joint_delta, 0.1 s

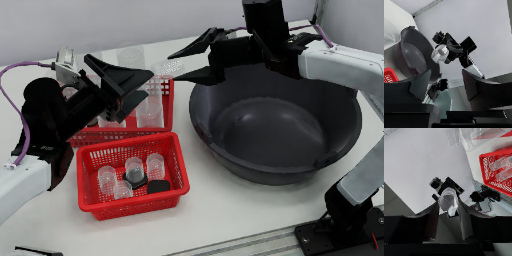R joints 25 76 57 -3 -40 96, 284 -22 290, 38 88 -28, -41 -11 -90, 41. L joints -26 57 29 36 30 -72, 243 57 295, 55 -83 12, -37 -11 92, 75. Camera -434 140 885, 67 -18 -72, -26 -97 0

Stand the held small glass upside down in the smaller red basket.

R509481502514485513459 L504497503513520502499
